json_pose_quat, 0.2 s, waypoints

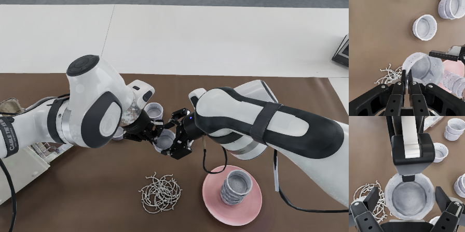R 483 39 171, 1 71 -70, 100 -3 -1, 88. L 485 71 167, 2 -34 -94, 7 -94 34, 6. Camera 151 16 792, 56 -2 -83, 0 -100 2
{"right": {"position": [0.483, 0.039, 0.171], "rotation": [0.272, -0.664, -0.642, -0.272], "gripper": 0.088}, "left": {"position": [0.485, 0.071, 0.167], "rotation": [0.172, 0.984, 0.036, 0.005], "gripper": 0.006}}

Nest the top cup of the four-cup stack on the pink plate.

{"right": {"position": [0.487, 0.043, 0.166], "rotation": [0.268, -0.662, -0.643, -0.275], "gripper": 0.048}, "left": {"position": [0.484, 0.071, 0.168], "gripper": 0.000}}
